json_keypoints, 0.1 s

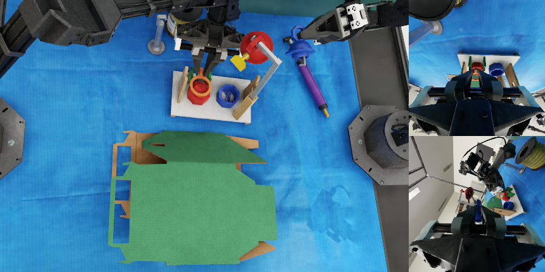R 188 -195 214, -28 96 -2, 29 6 -96, 6. L 164 -3 76, -35 5 -94, -7 -100 -3, 7. Camera -249 189 892, 29 -22 -93, -5 -98 21
{"right": {"points": [222.1, -310.4, 217.0, 184.6, -196.1, 226.9, 192.1, -194.5, 201.7]}, "left": {"points": [206.4, -8.6, 188.6, 163.5, -16.1, 76.0, 165.3, 10.7, 76.7]}}

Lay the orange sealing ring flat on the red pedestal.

{"right": {"points": [234.6, -312.0, 216.9, 194.2, -198.6, 214.9, 206.4, -196.3, 199.2]}, "left": {"points": [206.8, -9.5, 192.4, 163.8, -15.6, 80.1, 165.3, 4.4, 80.2]}}
